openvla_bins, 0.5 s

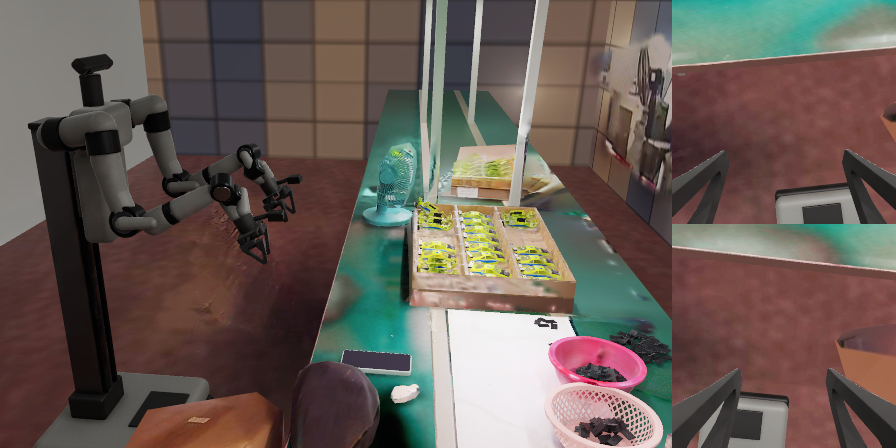R -201 89 1749, 47 84 29, -1 34 -94, 65. L -157 -32 2053, 54 83 17, -21 32 -92, 89. Base. Camera 843, 0 -94 -34

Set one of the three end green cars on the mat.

127 111 128 129 127 131 188 127 116 123 131 126 128 252 128 128 128
